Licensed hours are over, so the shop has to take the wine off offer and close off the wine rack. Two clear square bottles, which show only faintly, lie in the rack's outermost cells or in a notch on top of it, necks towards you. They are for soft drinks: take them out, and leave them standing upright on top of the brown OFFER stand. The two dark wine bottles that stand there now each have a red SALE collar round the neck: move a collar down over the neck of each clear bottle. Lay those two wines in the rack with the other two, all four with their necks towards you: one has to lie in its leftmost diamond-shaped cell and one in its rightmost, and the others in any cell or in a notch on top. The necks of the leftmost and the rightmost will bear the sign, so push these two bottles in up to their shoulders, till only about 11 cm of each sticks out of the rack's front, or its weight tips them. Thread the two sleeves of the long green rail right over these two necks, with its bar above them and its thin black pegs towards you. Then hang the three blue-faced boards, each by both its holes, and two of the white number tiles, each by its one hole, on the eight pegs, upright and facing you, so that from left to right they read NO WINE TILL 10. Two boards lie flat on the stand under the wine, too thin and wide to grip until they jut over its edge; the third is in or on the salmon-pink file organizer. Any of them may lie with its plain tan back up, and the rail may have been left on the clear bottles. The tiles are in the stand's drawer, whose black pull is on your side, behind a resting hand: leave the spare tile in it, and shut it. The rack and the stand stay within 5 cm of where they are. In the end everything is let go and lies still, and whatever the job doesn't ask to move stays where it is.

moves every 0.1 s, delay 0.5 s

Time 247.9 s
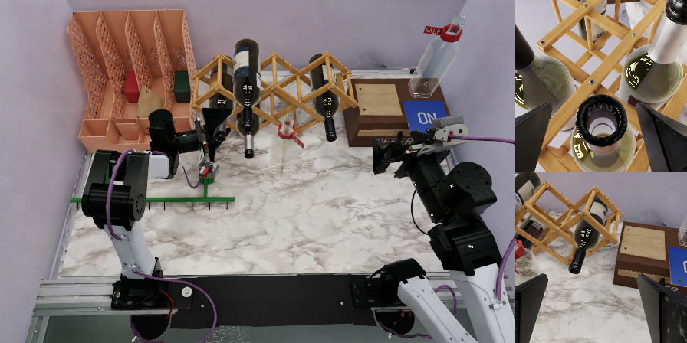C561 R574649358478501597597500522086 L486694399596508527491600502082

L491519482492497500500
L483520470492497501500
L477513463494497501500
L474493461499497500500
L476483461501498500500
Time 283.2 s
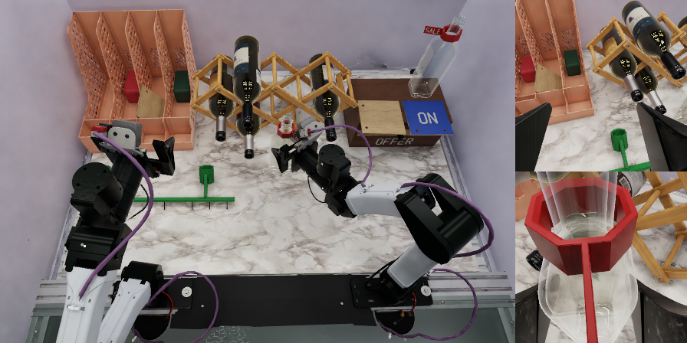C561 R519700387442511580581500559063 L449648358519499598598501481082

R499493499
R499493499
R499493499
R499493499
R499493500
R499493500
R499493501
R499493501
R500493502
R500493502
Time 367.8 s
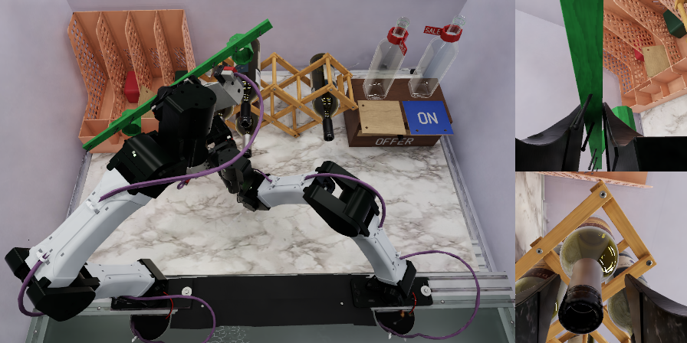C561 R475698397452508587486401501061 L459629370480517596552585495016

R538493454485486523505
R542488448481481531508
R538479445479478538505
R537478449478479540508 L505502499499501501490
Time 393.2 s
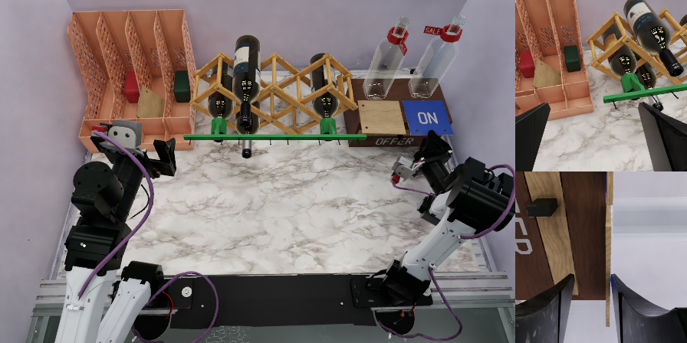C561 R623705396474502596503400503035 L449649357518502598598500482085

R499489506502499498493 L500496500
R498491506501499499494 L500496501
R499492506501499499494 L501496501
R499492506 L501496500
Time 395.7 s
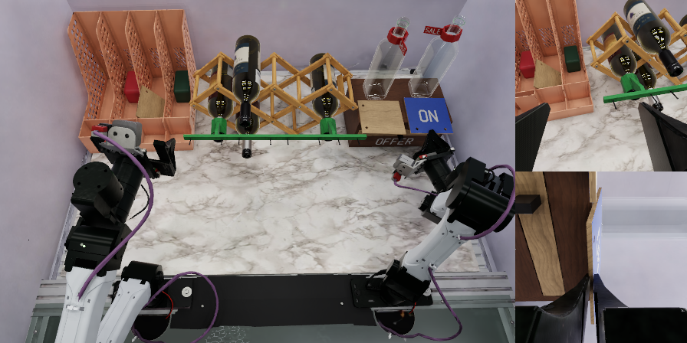C561 R624701397474499597500400499004 L449649357518501598598500482085

R498501501 L501496501
R498501501 L501496501
R498501501 L500496501
R498501501 L501496500
R496498496 L506495503500502497500
R495494491499499500497 L512495505498504493500
R495485484498499502497 L525493510493508483490
R495475478498499503497 L538493514487512474490
R494459475499497507497 L548494516483515467483
R493449475500496512497 L552495516480516463490
R484450470495494523497 L554497514479516461484
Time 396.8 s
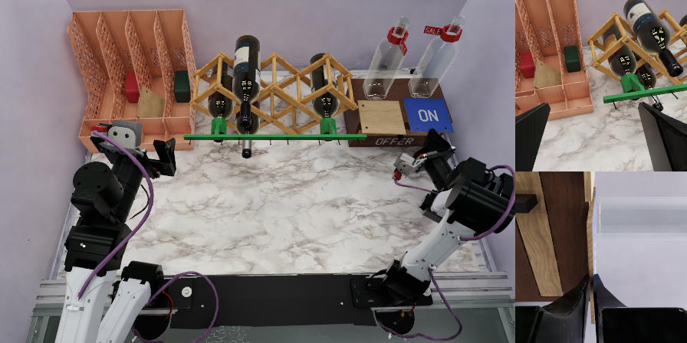C561 R624701397474500597500400500004 L449649357518501598598498482085

R475455466490491533497 L555494513479517460490
R464463459485489540497 L556491512479517459484
R458469454482488543497 L556487513481517459490
R452479456481488545497 L555480511483517459485
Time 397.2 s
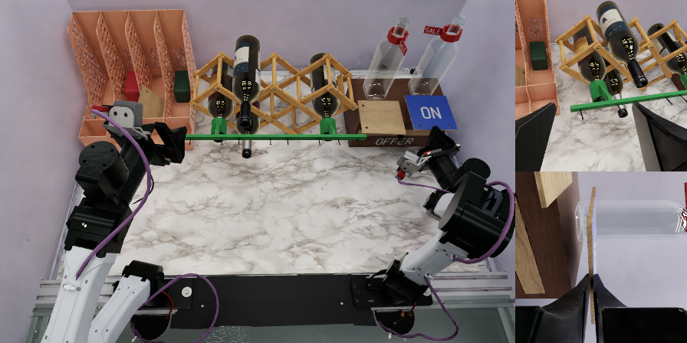C561 R622688392472499596503400500004 L460646363531507595592471473067

R450485459480489545497 L553476511485516459491
R449488468481490546497 L545476509488514464489
R449488475482490547497 L538476507490512469494
R448483484485491548497 L526477502495509478495
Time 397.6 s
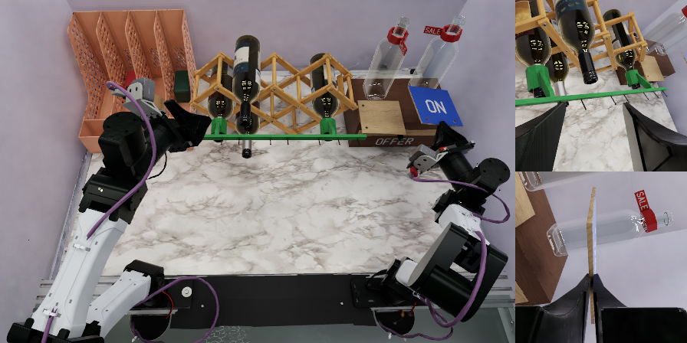C561 R609669378463495593533406508004 L477649370549517585567431475048

R453477490487494547497 L518480500499507484500
R457471498489497547497 L510482498501504490500
R460467503491500547497 L507485497503503494500
R463462509493503548497 L505490498503503496500
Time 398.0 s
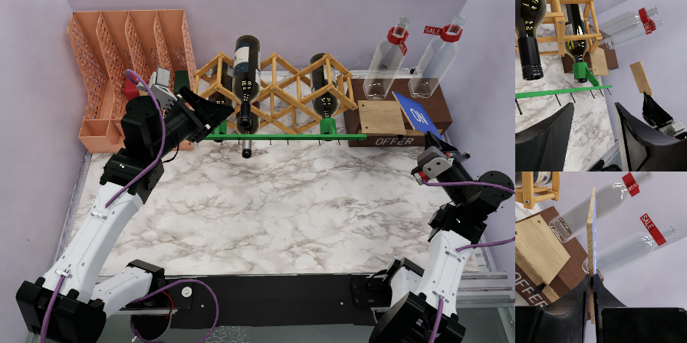C561 R594663367455492589560423523004 L489648374561513578542411482036

R467458513495506548497 L505492498503502498500
R475457511496508548497 L504493498503502498500
R481456509496510549497 L504494499502502499500
R486456502496509549497 L503494499502502499500
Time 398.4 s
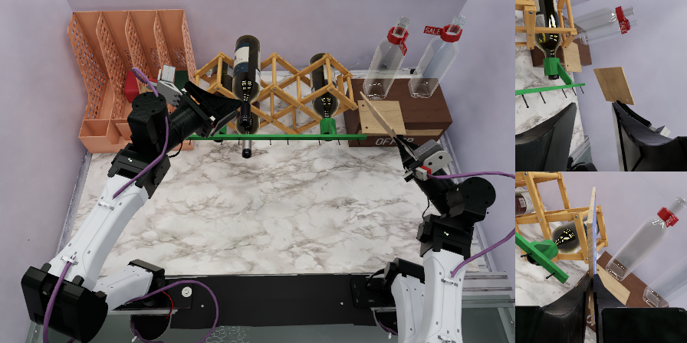C561 R574656363447484583580457542004 L492645374565509575531406484035

R488454496496507550497 L503495499502502499500
R489454494496506551497 L503495499
R488456495495504552497 L503495499
R485461499494503552497 L503496500
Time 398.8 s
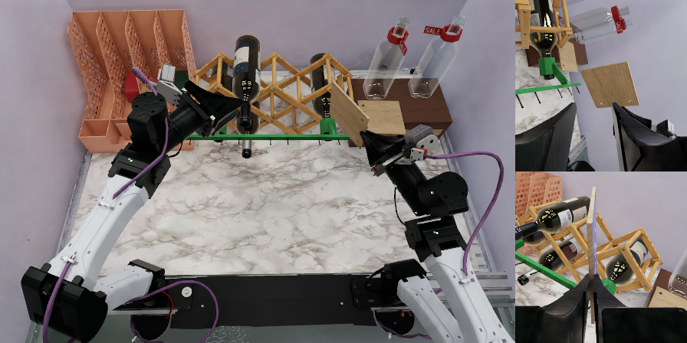C561 R557652363451476584587497550004 L493644374566508575530406484035

R485464502493503553497 L503495500
R484466506492502553497 L503495500
R483467507492501554497 L503495500
R482469513491501555497 L503496500
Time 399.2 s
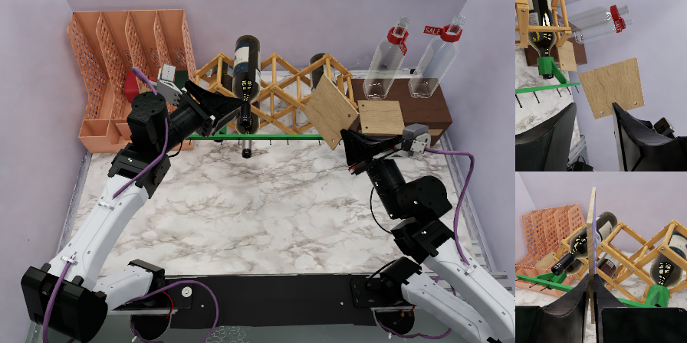C561 R547647360461470587580536548004 L493644374566507575529406483035

R480472516491500555497 L503496500
R479478522492500556497 L502496499
R478486525492499556497 L502495499
R479495526493499554497 L502495499
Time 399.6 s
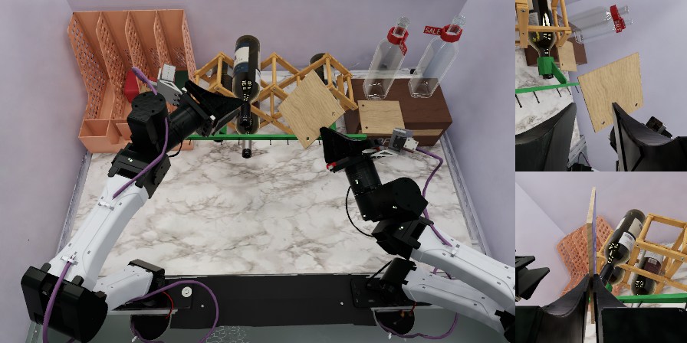C561 R536646362473472592560570539004 L493644374566507575529406483035

R480499525494499553497 L502495499
R486496519497500547497 L502495499
R490493514499501542497 L502495499
R497489508502501532497 L502496500
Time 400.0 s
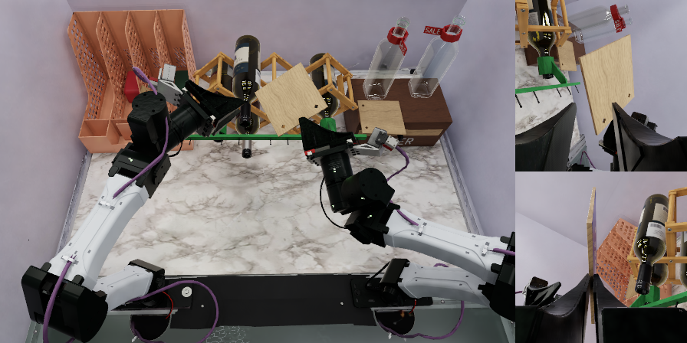C561 R526647368485477596526593526004 L493644374566507574529406483035

R501486504503501524497 L502496500
R503485502504501517497 L501498500
R503484501504500513497
R502485500504500510497
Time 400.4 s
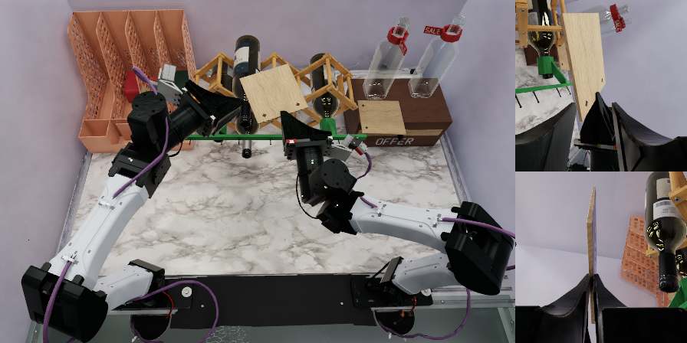C561 R518653376493484598492598516004 L493644374566507574529406483035

R501487500504500508497
R501488500504500507497
R501488500504500507497
R500489500504500506497
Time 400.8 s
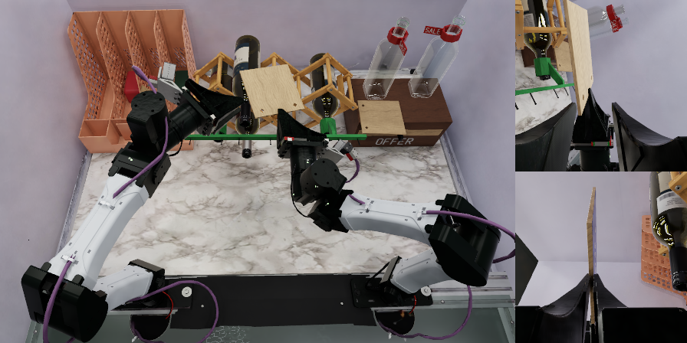C561 R518653377497483599478596516004 L493643374567506574529406481035

R500489500504500506497
R500489500504499506497
R500489500504499506497
R500489500504499506497
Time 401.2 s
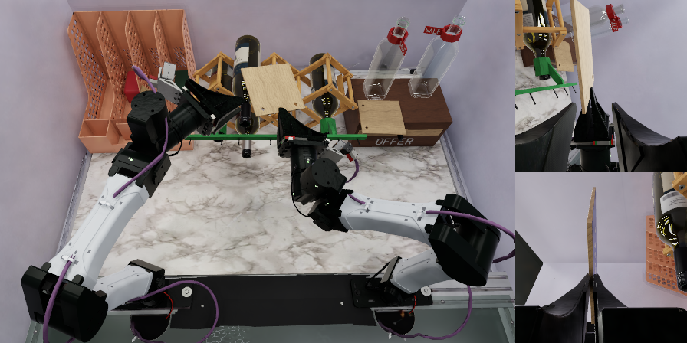C561 R518653377497483599477596516004 L493643374567505574528406481035

R500490500504499506497
R500489500504499506497
R500490500504499505497
R500490500504499505497
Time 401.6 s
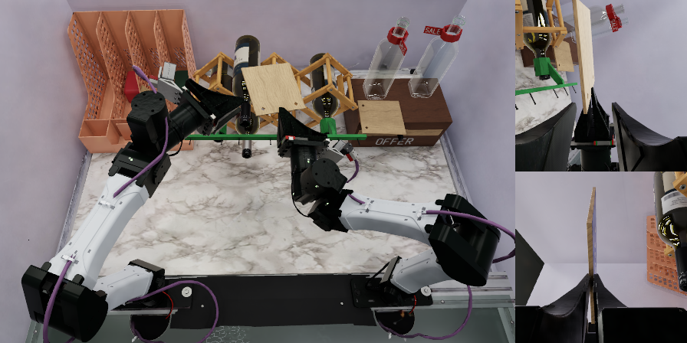C561 R518652377498483599477596516004 L493643374567506574528406481035

R500490500504499505497
R500490500504499505497
R500490500504499505497
R499491500503499505497
R499493500503499504497
R499494500502499503497
R500494500
R499495500
R499496500
R499496500
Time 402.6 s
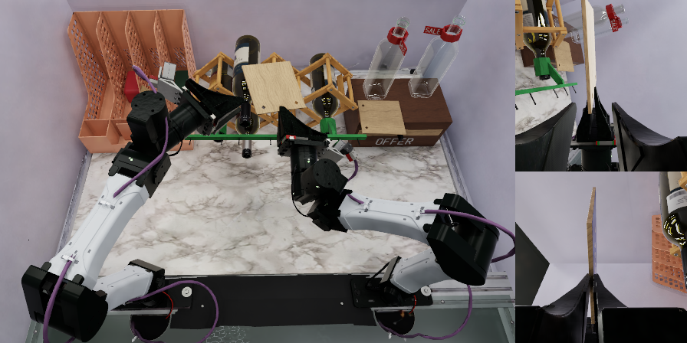C561 R519651377498481598474595518004 L493643374567506574528406481035

R499496500 L504501507501499500500
R499496500 L507502514
R499496500 L511502524501499499500
R499496500 L511501531501498498500
R499497500 L512496529502497497500
R500499501 L513492525503498497500
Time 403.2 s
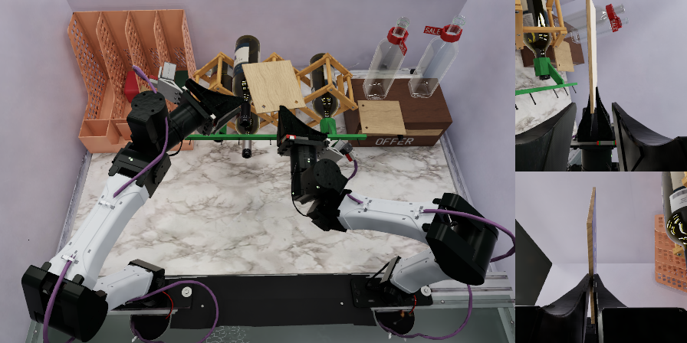C561 R519651377498481598473595518004 L494643374567505574528406481035

L512490520503497498500
L510490519503497499500
L505491515503496499500
L502493511502496499500
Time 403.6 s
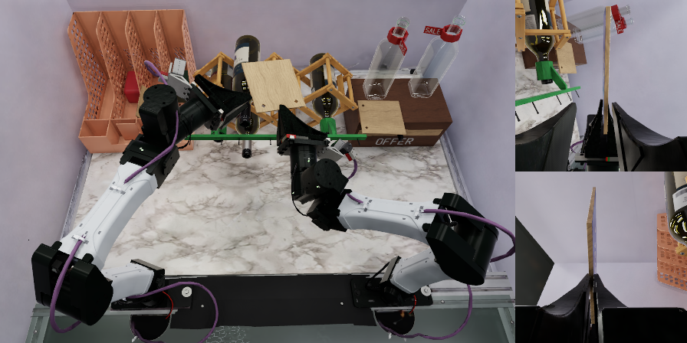C561 R518650377498480598472594519004 L498647381568507573528406483035

L499494507502496499500
L498493505502497499500
L495491502502497499500
L494490499501497499500
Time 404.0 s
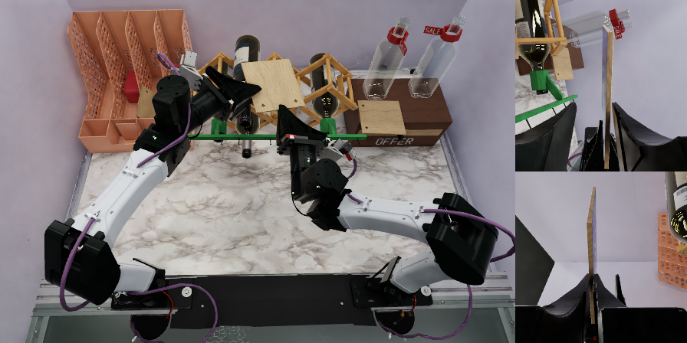C561 R518650377497480598472594519004 L503646386569506572527405482035

L494491499501497499466
L494491500501497500466
L494491500501497500478
R502496498 L493495500
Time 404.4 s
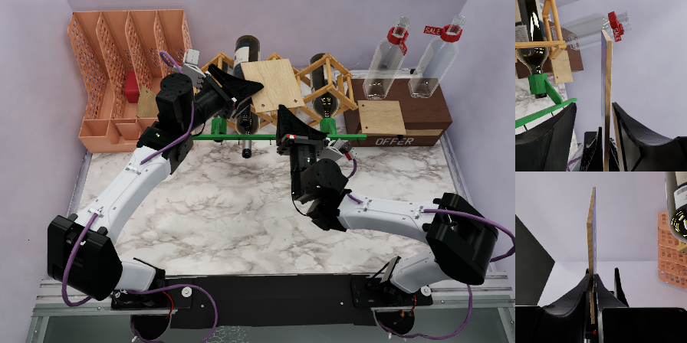C561 R518650377497480598472594519004 L503646387569505573527405481035

R502496499 L493495500
R502496499 L494495500
R502496499 L494495500
R501496498 L494495500
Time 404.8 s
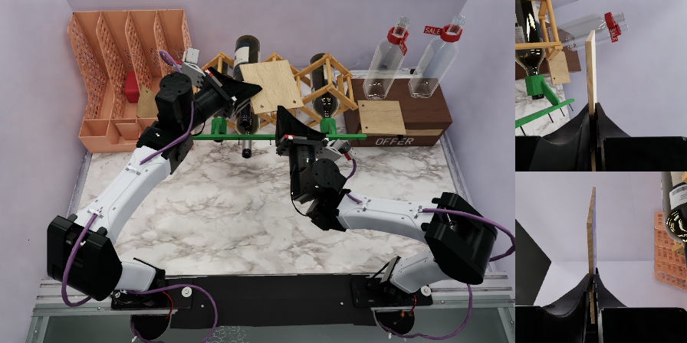C561 R518651377497481598473595518004 L504645387569504572526405480004

R502496499 L494495500
R502496499 L494495500
R502496499 L494495500
R502496499 L494495500
R502496499 L494495500
R502496499 L494496500
R502496499 L493495500
R502496499 L493496500
R503496499 L494496500
R502496499 L494495500
R502496499 L494496500
R502496499 L494495500
R502496499 L494495500
R503496500 L494495500
R502496499 L493495500
R502496499 L494496500
R502496499 L494495500
R503496499 L494495500
R502496499 L494495500
R502496499 L494496500
R502496499 L494496500
R502496499 L494496500
R502496499 L494496500
R502497499501501501514 L494496500
R502497500501501501508 L494495500
R502497500501501501518 L494496500
R502501501500501499508 L495495500
R501502501499501499507 L495496499
R500504501 L495495499
R500504500 L494495500
R500505501499501497500 L494495500
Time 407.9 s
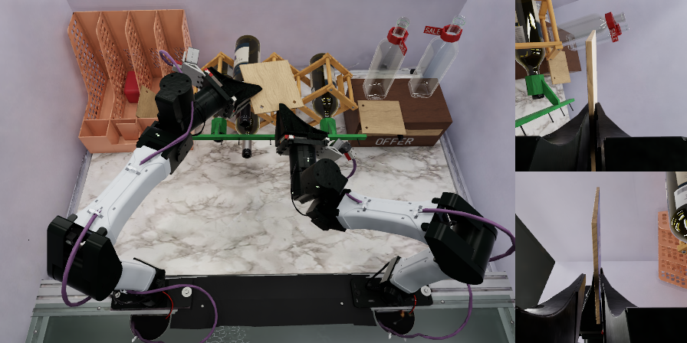C561 R518650377497479598471594519014 L504644387569504573526405481004

R500505501499501497511 L495495499
R500504501499501497511 L495495499
R500505501498501497508 L495495499
R499507501498501497500 L494494500
R500507502498501496500 L495493499
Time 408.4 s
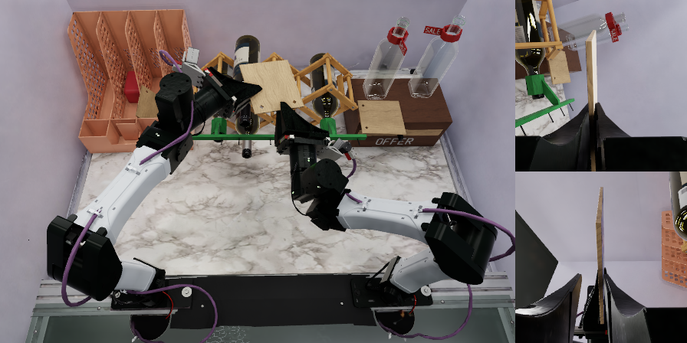C561 R518649377498479598470593520023 L504645387569504573526405481004

R500508502498501496500 L495493499
R506510486498502496500 L496493499
R512514469498504497500 L495493499
R505518458498503495500 L495493499
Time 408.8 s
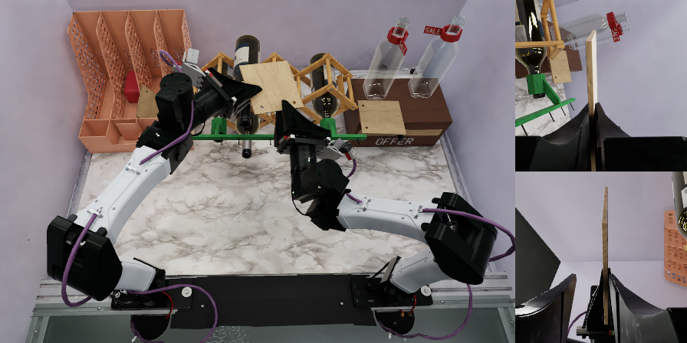C561 R518648377498478598469593520032 L504645387569505573526405482004

R498520453497502492500 L495494500
R487524462496504480509 L495493499
R479531468495506468509 L495493499
R474540471495507457514 L491494496499498499497
R469546472496508450508 L488494492497498498497
R471544470497507447512 L478498481489499496497
R474539468499506447508 L468502472482499494497
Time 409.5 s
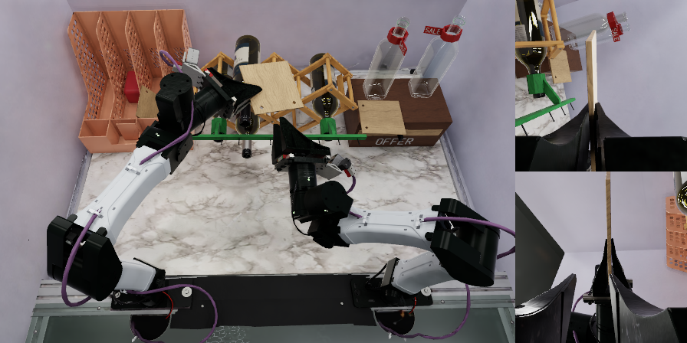C561 R515649362494477597468592520034 L504645387569505573526405482004

R478538468500506446512 L457510460472500492497
R480538469502505446508 L454521451463502491497
R479541474503505445512 L455533447456505491497
R480541478504505444508 L457542445452506490497
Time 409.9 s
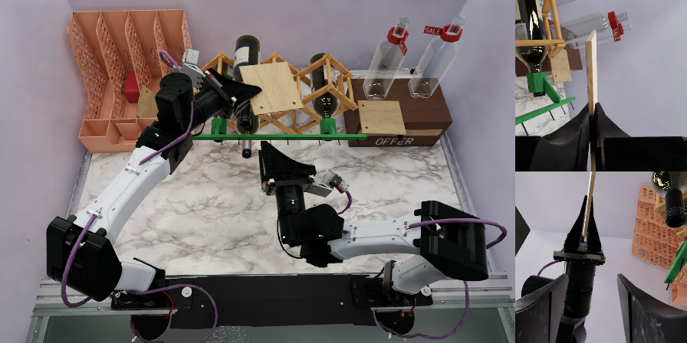C561 R504658350487482597506598519051 L501644385568507573525404486004

R478539486505505445511 L462549448449507489497
R477539490507505445506 L466551448448508487497
R474540501509505444510 L472552452449509486497
R472542508510504442506 L476551455450509485497
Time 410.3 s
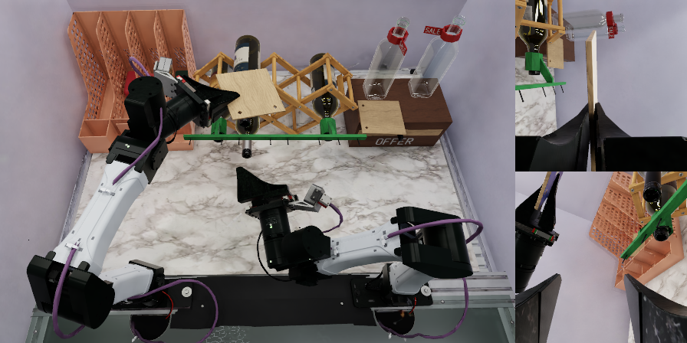C561 R496665341481485597541589521063 L487642375567515573517402505004

R472542517511504444509 L482553463452510484497
R473539522511502445505 L486554469453510483497
R479536524510501452506 L490555476455510482497
R483533521508501457500 L493555480457509482497
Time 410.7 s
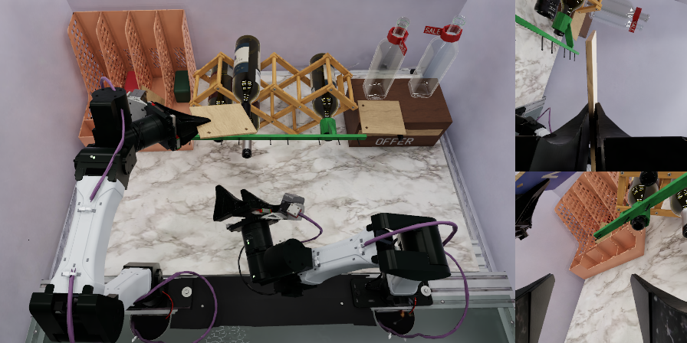C561 R488671337479487597572565525074 L473653364570538561507412546004

R489526513506500467500 L495554484458507482497
R493521507504499475500 L495554487459505482497
R498518504502500481500 L497539494467503484497
R500515504501500485500 L499523501475502486497
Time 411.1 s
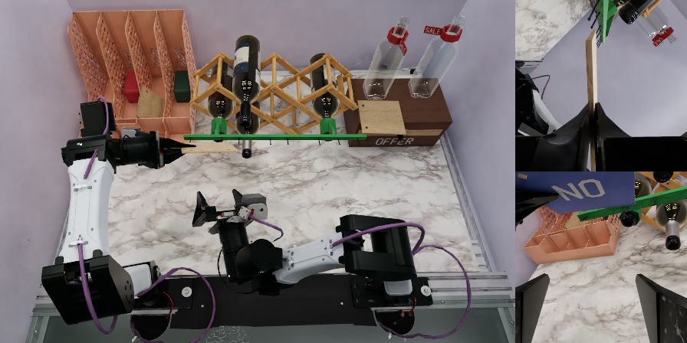C561 R479680342477488596592529526083 L465671360577552538501440580004

R501514504501501487500 L502504505485501489497
R501514504500501488500 L503491510491500491497
R502514504500501488500 L504486507495499492497
R502514504500501489500 L505487502494499492497
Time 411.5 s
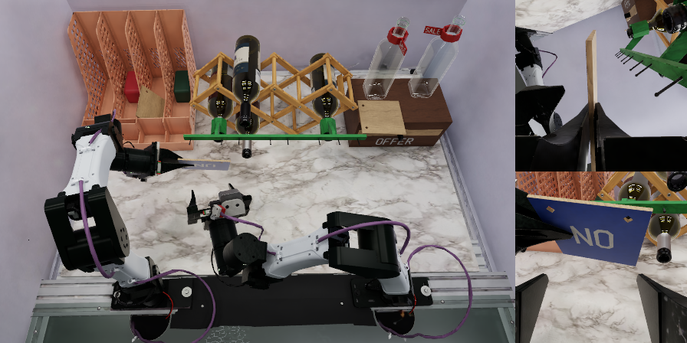C561 R476683344474488596595511528085 L462691360584553513501474597004

R502513504500501489500 L506490496492499492497
R502513504500501490500 L506491495492499492497
R502513504500501490500 L505490495492498492497
R502513504500501490500 L505490494492498493497
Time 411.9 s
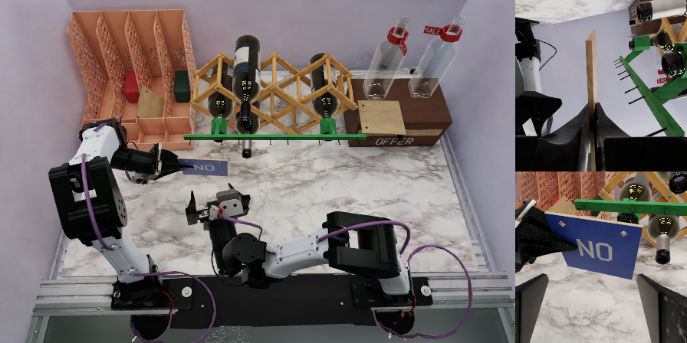C561 R475683344473488596596509528085 L461694365585552509502480598004

R502513504500501490500 L505490494492498493497
R502513503500501490500 L505490494492498492497
R502513503500501490500 L505490494493498492497
R502513503500501490500 L505490494493498493497
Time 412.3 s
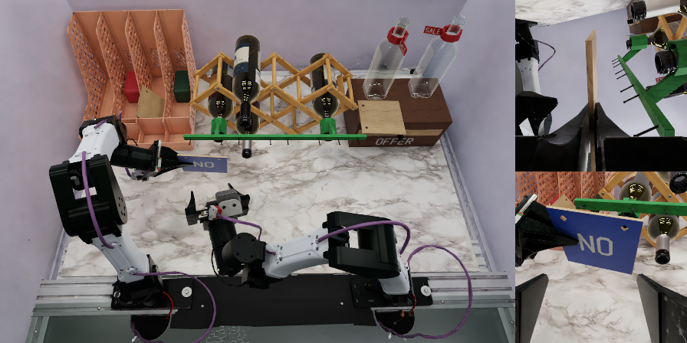C561 R475684344473488595596508528085 L461694365585552509502480598004

R503513504500502490500 L505490494492498493497
R503513504500501490500 L505490494492498493497
R502512503500501490500 L505490494493498493497
R502511503500501491500 L505490494493499493497
R502511502500501492500 L505490494493499493497
R502510502500501492500 L505490494493499493497
R502510502500501493500 L505490494493498493497
R502510502500501493500 L505490494492498493497
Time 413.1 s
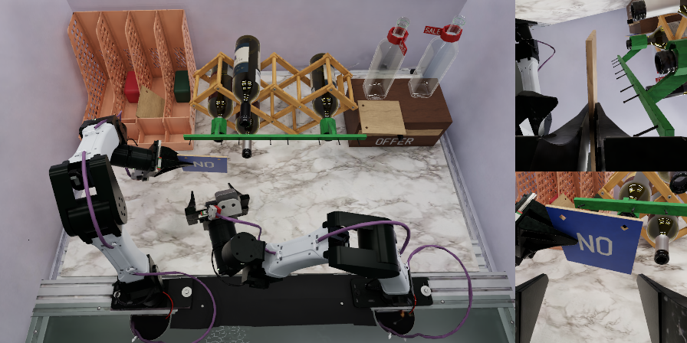C561 R475684345473488596596506528085 L461694365585552509502480598004

R502510502500501493500 L505491494493499493497
R502510502500501493500 L505491494493499493497
R502510502500501493500 L505492494493499494497
R502510502500501493500 L504492494493499494497
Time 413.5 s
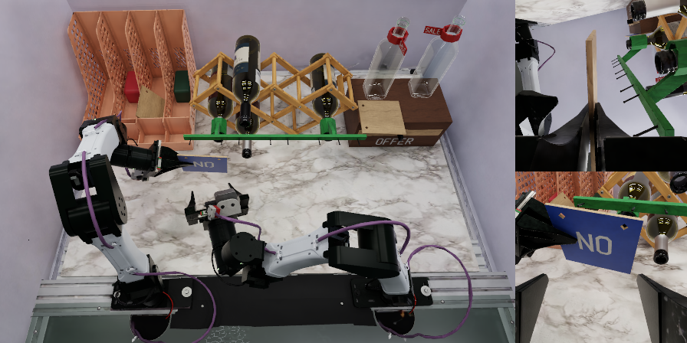C561 R475684345473489596596506528085 L461694365585552509502480598004

R502509502500501494500 L504493494493499494497
R502506501500501496500 L504493494493499494497
R502504501 L504493494493499494497
R502503500 L504493494493499494497
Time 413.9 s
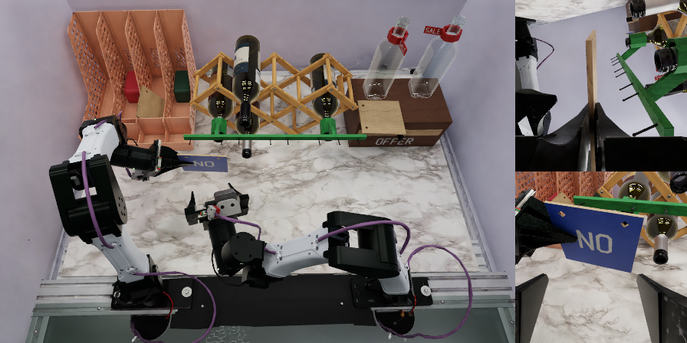C561 R475685345473489596596505528085 L461694365586551509502480598004

R502503500 L504493494493499494497
R502503500 L504494494493499495497
R502503500 L503495495495499496497
R502503500 L502497497496500498497
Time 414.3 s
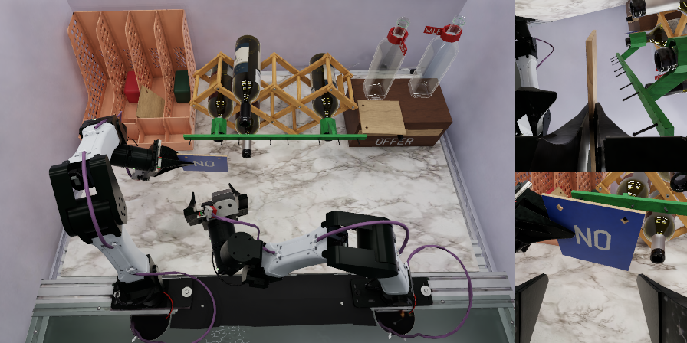C561 R476686345473490596596501528085 L461694365586551509502480598004

R501503500 L501498497
R502503500 L501499498
R502503500 L501499498
R502502500
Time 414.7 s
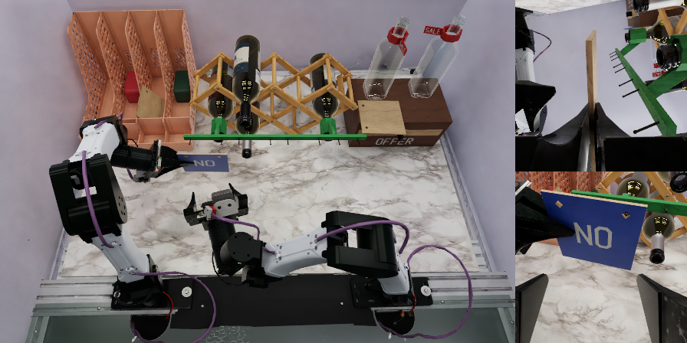C561 R476686345473490596596500528085 L462692365588548508500484599004

R502502500
R502502500 L502499504
R502502500 L503500510500500499497
R502502500 L503503516
